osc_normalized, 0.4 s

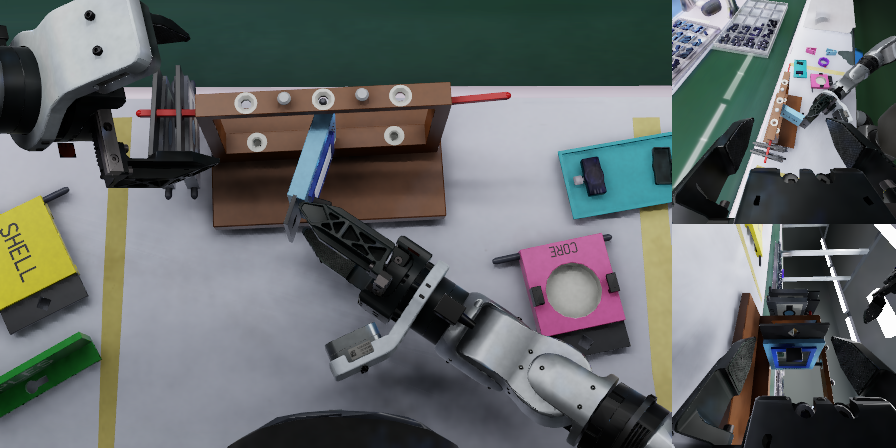R 258 29 75, 57 82 0, 1 -1 100, 81. L 302 101 251, 19 -74 -64, -97 -25 1, 82. Camera 87 5 847, 22 1 -98, 0 -100 -1

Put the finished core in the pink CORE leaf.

[-0.097, -0.182, 0.005, 0.033, 0.044, -0.018, -1.00, 0.000, 0.000, 0.000, 0.000, 0.000, 0.000, -1.00]
